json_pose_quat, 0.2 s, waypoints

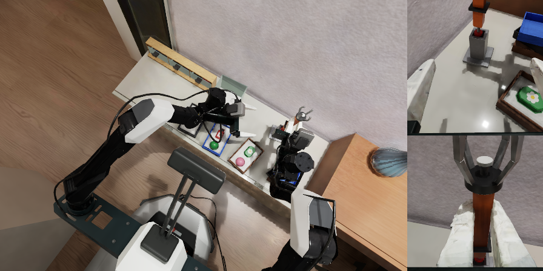R 564 -195 200, 99 15 -7, 15 -99 0, 18. L 507 -68 142, 41 -87 -26, -90 -43 1, 100. Camera 203 -33 888, 22 13 -97, 50 -87 0
{"right": {"position": [0.564, -0.195, 0.200], "rotation": [0.052, -0.730, -0.053, -0.680], "gripper": 0.018}, "left": {"position": [0.507, -0.068, 0.142], "rotation": [0.327, 0.672, -0.424, 0.512], "gripper": 0.100}}

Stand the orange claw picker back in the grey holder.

{"right": {"position": [0.564, -0.195, 0.194], "rotation": [0.055, -0.734, -0.051, -0.675], "gripper": 0.003}, "left": {"gripper": 0.101}}
